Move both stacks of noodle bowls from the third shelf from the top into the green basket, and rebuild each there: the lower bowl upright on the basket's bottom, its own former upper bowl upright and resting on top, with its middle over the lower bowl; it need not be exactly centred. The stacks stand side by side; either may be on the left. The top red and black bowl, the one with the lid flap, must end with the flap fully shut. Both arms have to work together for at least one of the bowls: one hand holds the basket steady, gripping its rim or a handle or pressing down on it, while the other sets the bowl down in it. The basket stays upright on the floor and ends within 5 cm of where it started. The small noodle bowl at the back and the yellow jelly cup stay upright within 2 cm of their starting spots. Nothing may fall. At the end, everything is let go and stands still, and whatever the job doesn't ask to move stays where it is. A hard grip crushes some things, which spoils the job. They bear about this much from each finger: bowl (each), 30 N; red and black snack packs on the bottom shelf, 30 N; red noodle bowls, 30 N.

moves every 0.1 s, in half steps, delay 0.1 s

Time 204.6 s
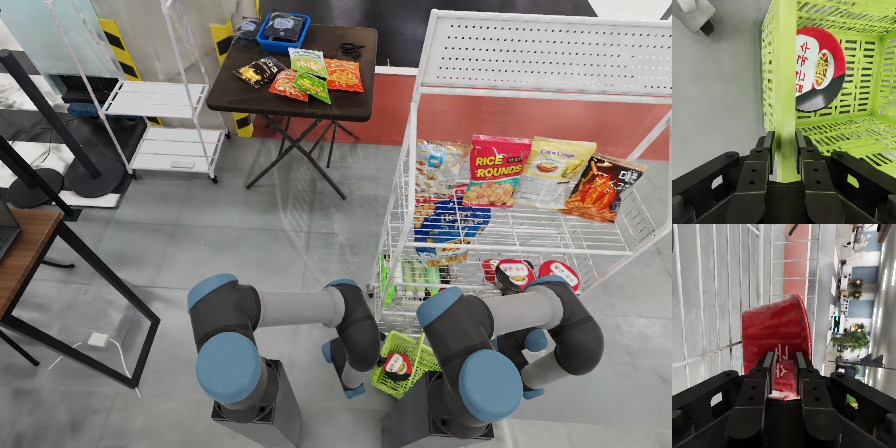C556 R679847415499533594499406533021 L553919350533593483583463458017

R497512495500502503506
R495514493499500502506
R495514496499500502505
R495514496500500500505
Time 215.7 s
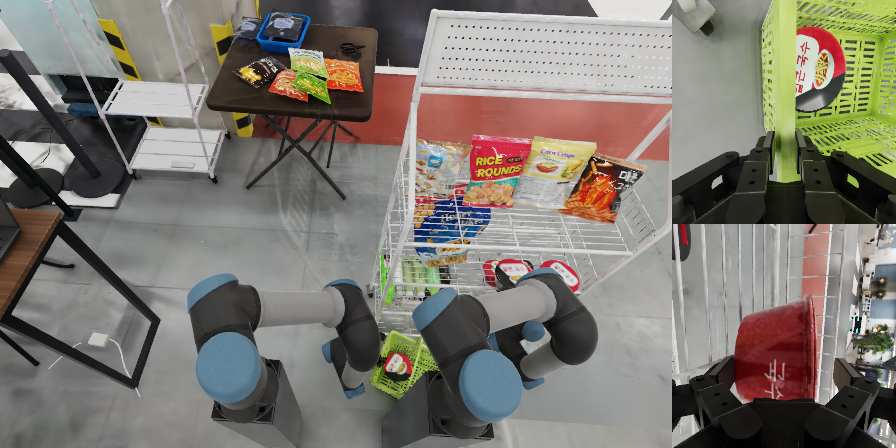C556 R678853420499544590500410544085 L553919350533593483583463458017

R504502501493500499500
R504502501493500499500
R503504503493500499500
R503504503493500499500
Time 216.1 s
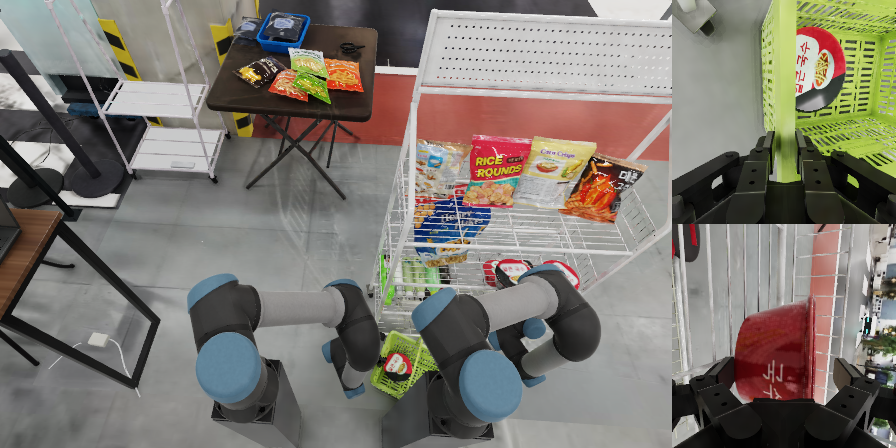C556 R678854420499548588500412548085 L553919350533593483583463458017

R503504503493500499500
hold
R504502501496500499500
R503502500494500498500
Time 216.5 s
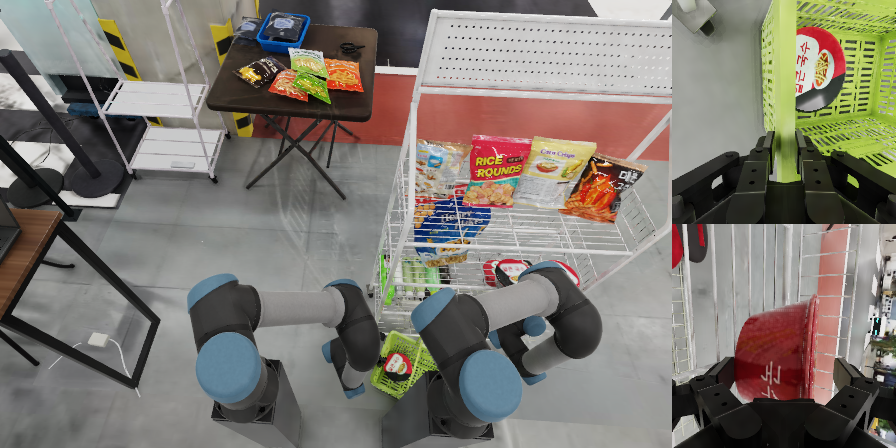C556 R678855421499552586500414552085 L553919350533593483583463458017

R502502501493500499500
R503502503493500499500
R503502503493500499500
R504502501
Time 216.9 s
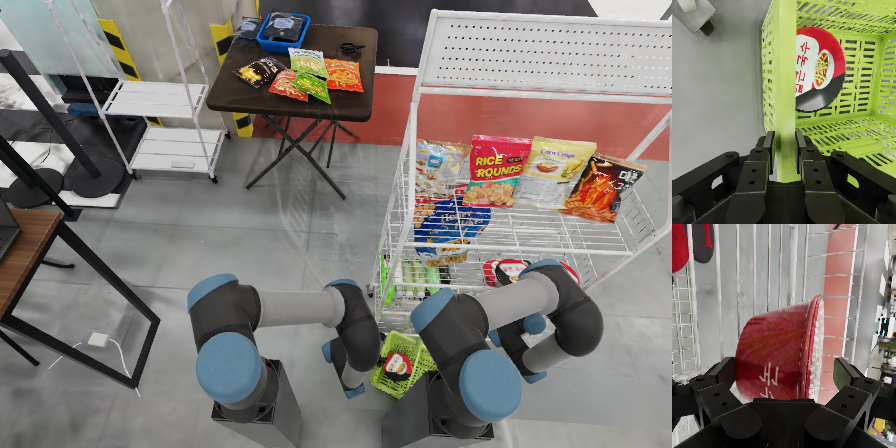C556 R678856421499555583500417555085 L553919350533593483583463458017

R504502501496500499500
R504502501494500501500
R503504503493500499500
R503502503493500499500
